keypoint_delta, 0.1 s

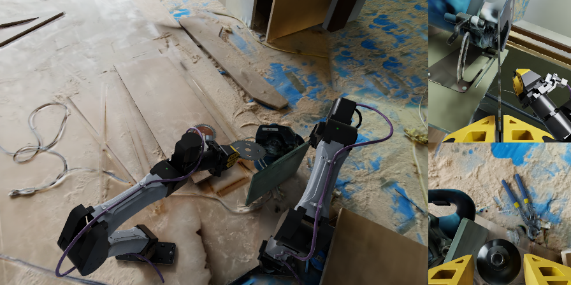R 366 686 463, 32 84 44, 83 -1 -56, 35. L 76 696 425, 89 27 37, 11 -91 41, 2. Camera 956, 1 83 56, 100 -1 0

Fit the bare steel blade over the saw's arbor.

R500500500504500497496500503 L525504486506486491509478495
